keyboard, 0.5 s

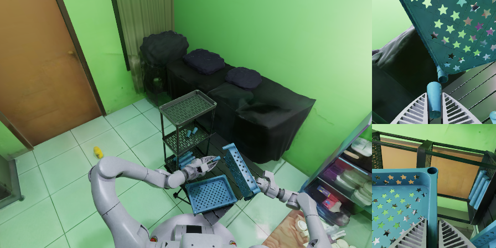R 321 1002 570, -90 -8 43, 1 98 19, 13. L 198 972 645, 76 28 58, 37 55 -75, 17. Camera 1187, 2 72 70, 100 -2 0

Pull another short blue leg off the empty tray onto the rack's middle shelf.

R> x13 L> a20 r21 w5 k4 q12 j5 x13
